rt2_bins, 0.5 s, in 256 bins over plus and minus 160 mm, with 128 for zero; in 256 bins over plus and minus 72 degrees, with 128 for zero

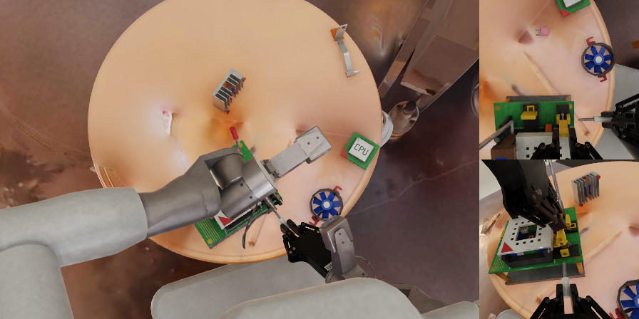R 228 -104 84, 79 37 -49, 27 -93 -25, 9. L 302 -85 144, 7 -25 -97, -96 -28 0, 12. Camera 113 32 1304, 22 -7 -97, -30 -95 0

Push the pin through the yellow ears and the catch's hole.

0 128 128 128 128 128 128 255 128 128 128 128 128 128 255
